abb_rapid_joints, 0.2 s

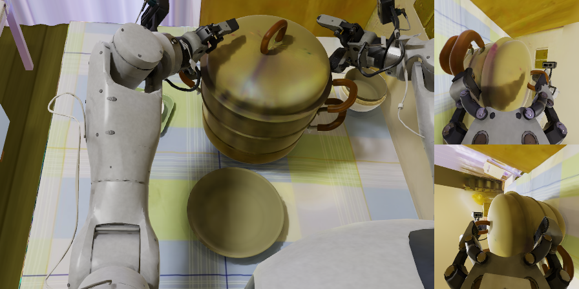R joints -46 -85 92 -72 -26 11 61, 637 -120 267, 65 69 -33, 4 -47 -88, 121. L joints 50 -86 -88 -77 27 17 -60, 618 103 260, 62 -65 -43, 4 -53 85, 118. Camera -4 200 852, 54 -12 -83, -7 -99 10
T_ROB_R: MoveAbsJ [-46.3,-84.6,92.0,-71.8,-25.6,10.8,61.5], vmax, fine, tool0;
T_ROB_R: g_MoveTo 120.6;
T_ROB_L: MoveAbsJ [49.8,-86.0,-88.1,-77.3,27.3,17.5,-60.3], vmax, fine, tool0;
T_ROB_L: g_MoveTo 118.1;

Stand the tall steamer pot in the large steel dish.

T_ROB_R: MoveAbsJ [-46.2,-85.1,91.4,-71.9,-25.7,11.3,62.0], vmax, fine, tool0;
T_ROB_L: MoveAbsJ [49.6,-86.8,-87.7,-77.4,27.4,18.2,-60.4], vmax, fine, tool0;
T_ROB_L: g_MoveTo 120.5;
